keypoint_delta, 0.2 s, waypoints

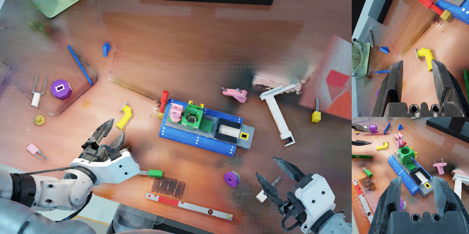R 166 779 85, -60 34 72, 77 0 64, 39. L -124 887 179, 39 43 81, 48 66 -58, 36. Camera 961, 0 97 23, 100 0 0

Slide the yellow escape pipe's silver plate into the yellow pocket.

R501500500496500497503500502 L502494500494528476468551486
